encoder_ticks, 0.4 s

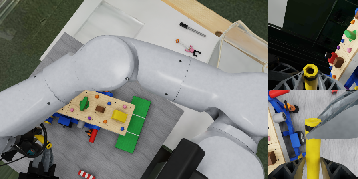R joints 5 -103 -21 -53 16 -25 85, 394 109 333, -10 -15 -98, 2 99 -15, 18. L joints 98 -26 -60 -102 31 -40 16, 360 117 334, 46 -89 -4, -35 -14 -92, 16. Camera 124 22 1240, 13 -19 -97, -83 -56 0
2100,875,1808,1440,2236,1759,3017,18,3158,1750,1368,890,2402,1590,2226,16

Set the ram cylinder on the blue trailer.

2106,872,1814,1446,2243,1757,3028,31,3158,1750,1368,890,2402,1591,2226,0
